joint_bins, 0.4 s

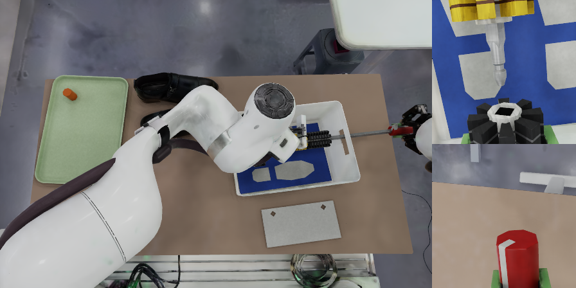R joints -54 -5 37 -139 23 148 51, 517 -547 103, 26 7 -96, -96 -10 -27, 29. L joints -35 30 -14 -87 8 117 34, 470 -107 102, -1 -1 -100, -100 -10 1, 50. Camera 305 3 847, 23 -1 -97, -2 -100 0

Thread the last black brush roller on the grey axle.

128 128 128 128 128 128 128 0 128 129 128 126 128 131 128 32
